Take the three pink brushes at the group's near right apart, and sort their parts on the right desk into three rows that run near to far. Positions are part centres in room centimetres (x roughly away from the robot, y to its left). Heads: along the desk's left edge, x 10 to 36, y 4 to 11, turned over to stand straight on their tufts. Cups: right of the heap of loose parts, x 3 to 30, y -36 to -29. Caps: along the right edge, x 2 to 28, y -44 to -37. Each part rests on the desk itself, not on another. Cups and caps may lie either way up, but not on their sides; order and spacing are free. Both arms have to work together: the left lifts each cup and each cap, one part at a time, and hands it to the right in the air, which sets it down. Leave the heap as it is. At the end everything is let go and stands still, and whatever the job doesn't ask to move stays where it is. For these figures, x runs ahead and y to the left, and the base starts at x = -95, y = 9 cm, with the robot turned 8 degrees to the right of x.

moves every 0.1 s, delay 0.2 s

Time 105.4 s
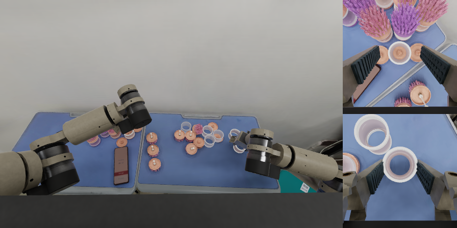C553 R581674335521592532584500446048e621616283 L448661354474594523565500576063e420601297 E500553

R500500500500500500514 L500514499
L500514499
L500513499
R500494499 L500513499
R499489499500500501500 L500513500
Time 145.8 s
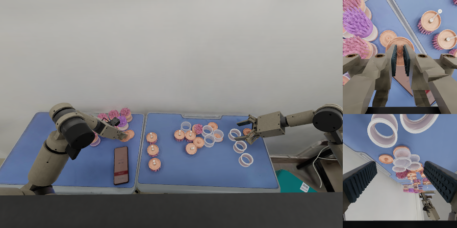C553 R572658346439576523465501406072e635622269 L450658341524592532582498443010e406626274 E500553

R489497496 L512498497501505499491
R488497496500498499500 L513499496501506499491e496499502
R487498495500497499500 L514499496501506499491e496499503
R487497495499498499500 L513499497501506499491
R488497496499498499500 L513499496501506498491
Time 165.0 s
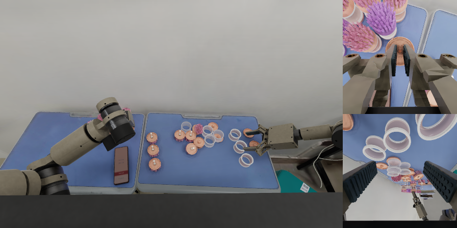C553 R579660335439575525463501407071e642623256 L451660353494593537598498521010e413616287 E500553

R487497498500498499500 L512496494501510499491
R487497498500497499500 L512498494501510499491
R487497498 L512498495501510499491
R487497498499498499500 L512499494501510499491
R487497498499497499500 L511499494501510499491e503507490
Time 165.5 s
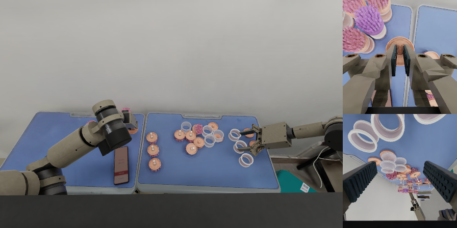C553 R572658334439576523466501406071e640623259 L457658350500592539600497506010e412617287 E500553

R487496499 L512499494501510499491e504508489
R487497498500498499500 L514500493501510498491
R487497498 L512499494502510499491
R487497498500498499500 L511499494502510499491
R487497498499497499500 L512500494501511499491e503505492
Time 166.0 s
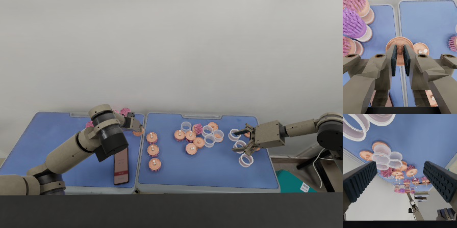C553 R565656333440577520470501405071e636623264 L464657347511591541599495484010e412619284 E500553

R487497498499498499500 L512500494501510499491e506505491
R487497498500498499500 L513499493501509499491
R487497498500498499500 L513499493501510499491
R487497498500498499500 L512499494501510499491
R487497498500498499500 L512499494502510499491
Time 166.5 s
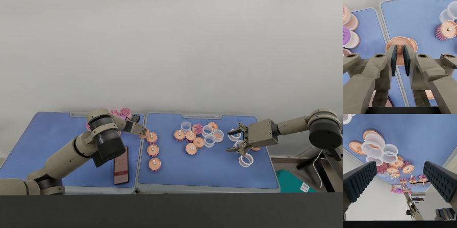C553 R558655331441579516474501403071e632623268 L471656344521589540593494465010e412621281 E500553

R487497498500498499500 L512499494502510499491e505505492
R487497498500498499500 L511499494501510499491e508504491
R487497498499498499500 L513499493501510499491
R487496498499498499500 L513499494501510499491
R487496498500498499500 L512499494501510499491
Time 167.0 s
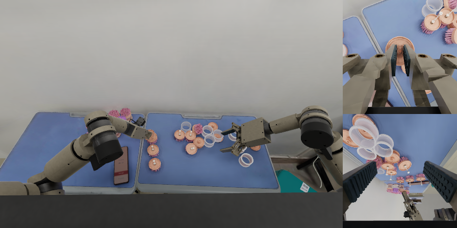C553 R552654330442580514478501402071e628623272 L477655341529588538586494449010e412622279 E500553

R487497498500497499500 L512499494501510499491
R487497498 L512499494502510499491e505502495
R487497499500498499500 L511499495502510499491e506503494
R487497498500498498500 L513499494501510499491
R487497498499498499500 L512499494501510499491
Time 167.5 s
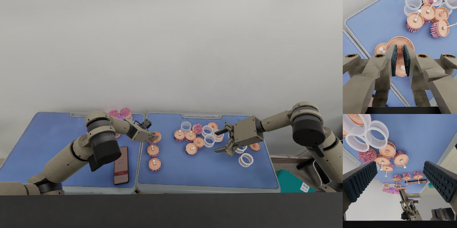C553 R544652329442581511482501402071e623621276 L484655338538586534574494433010e412622279 E500553

R487497498499498499500 L512499494501510499491
R487497498500498499500 L512499494501510499491
R487497498500498499500 L512498494502510499491e505500498
R487497498500498499500 L511499495502510499491e506500497
R487497498500498499500 L512499494501510499491
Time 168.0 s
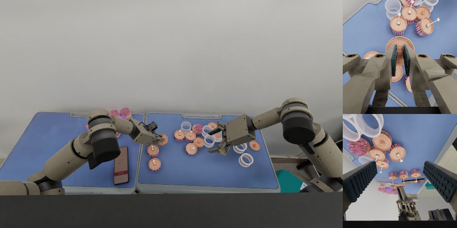C553 R538650328444582509486501401071e617620280 L491654335546585528559494420010e412622280 E500553

R487497498499498499500 L512499494501510499491
R487497498499498499500 L512498494501510499491
R487497498500498499500 L512498494501509499491
R487497498500497499500 L512499495502510499491
R487497498 L512499494502510499491
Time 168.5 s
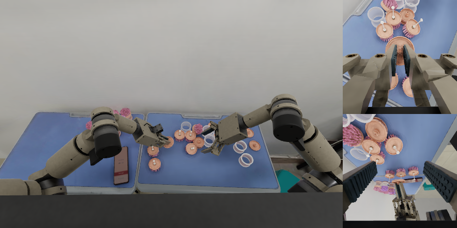C553 R531649327445584506490500401071e612618284 L498653331552583520543495410010e413620281 E500553

R488497499500498499500 L511498494501509499491e506497502
R489497499 L510498495501509499491
R490497498499498499500 L509498496501508499491
R491498498 L508499497501506500491
R491495499500498499500 L509496496501507499491
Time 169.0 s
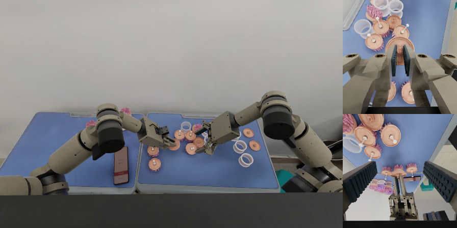C553 R524647326447585504494500400071e607615287 L504653328557582513525497403010e415618284 E500553

R490493499 L510493495501510499491
R488492499500498499500 L510492495502510499491
R489492498 L510492496502509499491
R490492498500498499500 L509492496501509499491
R491491498 L509491496501509499491
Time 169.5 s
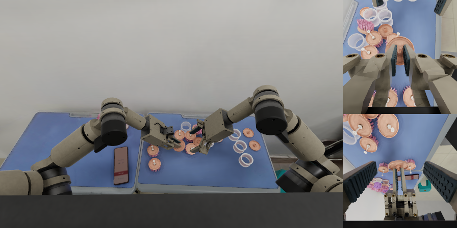C553 R519644325448586501497500400071e602612290 L509650326559580505509499400010e416615287 E500553

R495494499 L505495498501504500491
R498499500 L501498500
hold
hold
hold
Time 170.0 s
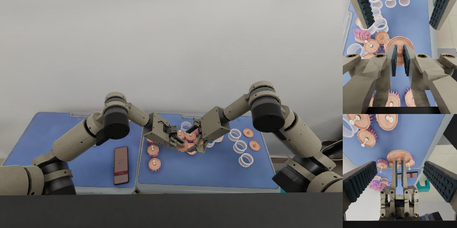C553 R516641324449586501499500400071e599610292 L512647325560580501500501400010e418612290 E500553

R497505500500499499500
R494510501
R494512501
R494513500
R493513500
R495510500
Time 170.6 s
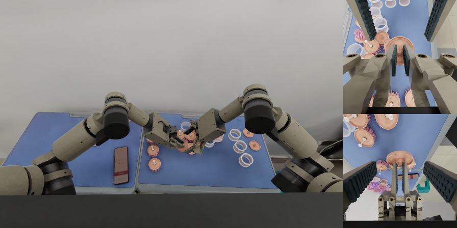C553 R513646325450586500499500400071e597611291 L512647325560580501500501400010e418612290 E500553

R496507500500499500500
R496507501
R498504500500499500466
R500501500500500500466
R500500500500500500473
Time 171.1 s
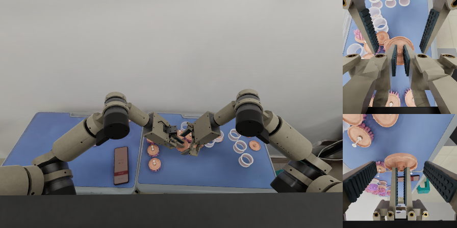C553 R511650325449586500500500400068e596611290 L512647325560580501500501400010e418612290 E500553

R500500500500500500488
R500500500500500500488
R500500500500500500488
L500500500500500500514
L500500500500500500513
L500500500500500500511
hold
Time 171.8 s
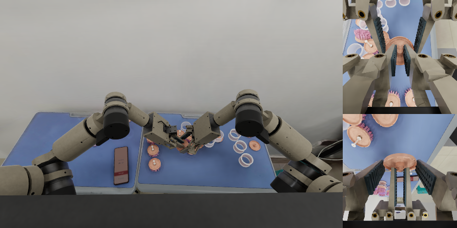C553 R511650325449586500501500400050e596611290 L512647325560580501501501400015e418612290 E500553

hold
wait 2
R503496500 L498496500
R507491500 L496492500
R510494500500501500490 L494492501
R512500499500502501490 L493493502e492496506
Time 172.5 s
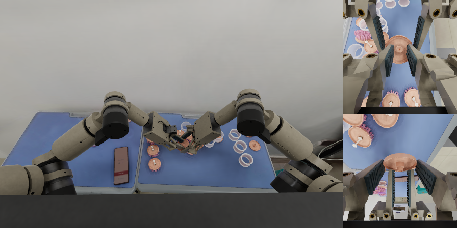C553 R512649325450586500501500400050e597612290 L512646324560580501500501400021e418611290 E500553

R514502499 L492494503e491496507
R514502500500502501490 L491494503
R513502500500503501490 L492493503
R514502499 L492493503
R514502499500502501490 L492494503
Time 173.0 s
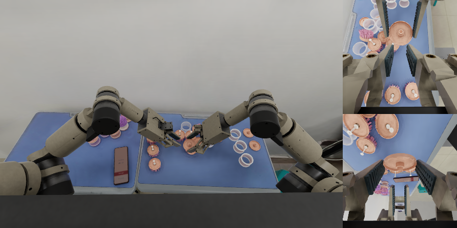C553 R519648325448586502497500400050e602614289 L508642325560580501500501400021e415610292 E500553

R512502499 L493495502
R512503499500502501490 L492495503
R513503500500502501490 L491495503
R514503500500502501490 L491495503
R514503499501502501490 L491495504
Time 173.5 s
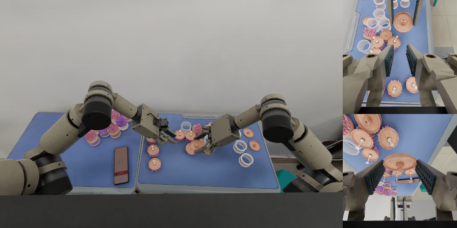C553 R526649324447585504493500400050e608617285 L504639326560580501500501400021e412609294 E500553

R513503499501502501490 L490495504
R513503499500502501490 L490496503
R514504499500502501490 L491496503
R513504500500502501490 L492496504
R513503500500502501490 L491495504
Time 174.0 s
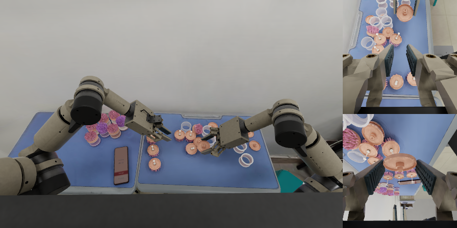C553 R533651324446584507489501401050e614620281 L499636328560580501500501400021e409609295 E500553

R513503499500502501490 L490495503
R513503499500502501490 L491495503
R514503499500502501490 L491495504
R514503499500502501490 L491496504
R513504499501502502490 L491496503
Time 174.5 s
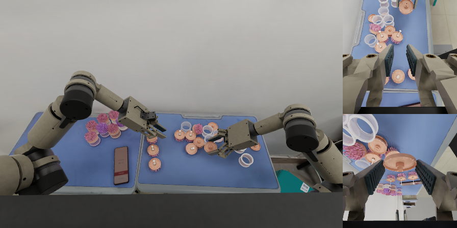C553 R540652324444583509485501401050e620622276 L494633329560580501500501400021e406608296 E500553

R513504499 L490495503e490496505
R513503499500502501490 L491495504e490495505
R513503500 L491496504
R514503500500502501490 L491495503
R514503499500503501490 L491495503
